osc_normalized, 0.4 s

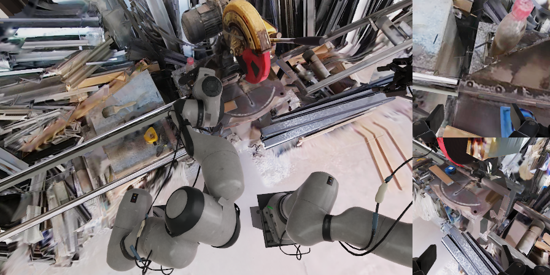R 429 -630 386, 36 61 -71, 86 -50 0, 89. L 552 41 177, 41 15 -90, 49 -87 8, 89. Camera 25 39 1195, 29 -2 -96, -11 -99 -1

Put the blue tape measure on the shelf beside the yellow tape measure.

[0.000, 0.000, 0.000, 0.000, 0.000, 0.000, -0.99, 0.010, -0.207, -0.066, -0.011, 0.006, -0.060, -0.99]
